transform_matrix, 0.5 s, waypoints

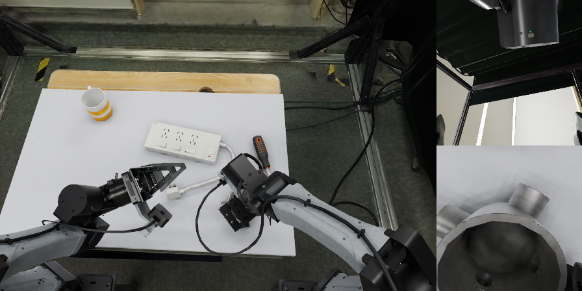R 219 -116 48, 17 12 -98, 64 -77 2, 98. L 233 46 250, 34 -91 24, 43 -8 -90, 97. Camera 15 -43 832, 43 0 -90, 3 -100 1
right matrix: 0.750 0.640 0.169 0.219 0.629 -0.768 0.118 -0.116 0.205 0.018 -0.979 0.048; gripper: 0.098
left matrix: -0.835 0.435 0.336 0.233 -0.408 -0.080 -0.909 0.046 -0.369 -0.897 0.245 0.250; gripper: 0.097

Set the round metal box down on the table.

right matrix: 0.739 0.646 0.190 0.216 0.631 -0.763 0.142 -0.117 0.237 0.015 -0.971 0.082
left matrix: -0.836 0.435 0.335 0.233 -0.407 -0.081 -0.910 0.046 -0.369 -0.897 0.244 0.250; gripper: 0.098
